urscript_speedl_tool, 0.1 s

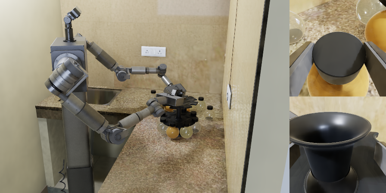R 225 687 1868, 63 17 75, 76 0 -64, 66. L 285 810 2103, 53 50 -69, -79 0 -61, 41. Camera 933, 0 34 94, 100 0 0

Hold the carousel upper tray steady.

speedl(in_tool([0.000, 0.000, 0.000, 0.00, 0.00, 0.00]), a=5) # right
rq_move(45) # right
speedl(in_tool([0.024, 0.002, -0.006, 0.00, 0.00, 0.00]), a=5) # left
rq_move(137) # left
